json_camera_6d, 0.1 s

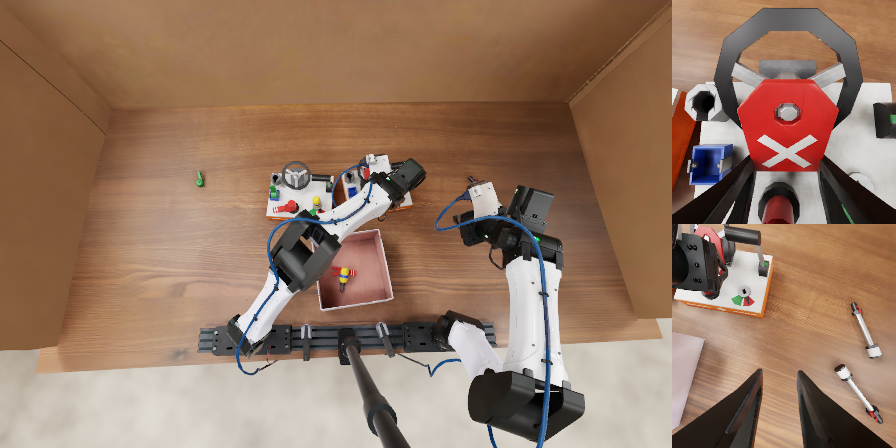R 310 -15 755, -18 -26 95, 95 -29 10, 30. L 113 -108 911, -9 -24 97, 98 -18 5, 49. Camera 899, 0 -31 -95
{"right": {"position": [0.310, -0.015, 0.755], "rotation": [-0.254, -0.920, -0.299, 0.951, -0.294, 0.097], "gripper": 0.030}, "left": {"position": [0.113, -0.108, 0.911], "rotation": [-0.161, -0.953, -0.257, 0.983, -0.179, 0.048], "gripper": 0.049}}

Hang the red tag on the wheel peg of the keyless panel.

{"right": {"position": [0.310, -0.015, 0.755], "rotation": [-0.254, -0.919, -0.300, 0.950, -0.295, 0.099], "gripper": 0.030}, "left": {"position": [0.114, -0.106, 0.908], "rotation": [-0.162, -0.957, -0.241, 0.983, -0.178, 0.045], "gripper": 0.008}}
